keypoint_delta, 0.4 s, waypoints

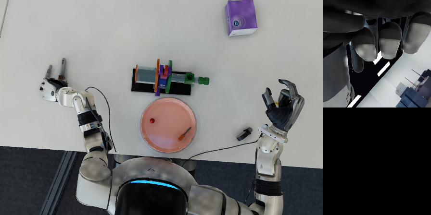R 288 630 132, -45 20 87, -70 53 -48, 28, tips -12 -77 125, -13 -117 124, -1 -82 78, 13 -84 74, 29 -88 66. L -366 883 205, 3 73 68, -100 -2 6, 27, tips 20 70 133, 19 110 132, 20 80 83, 32 82 74, 44 86 63. Camera 899, 0 99 12, 100 0 0

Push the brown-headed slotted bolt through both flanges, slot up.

R500500500504497502498502498t500499500i500501500r500500500 L500505504531499499477498502t502507497i501494498m500500500
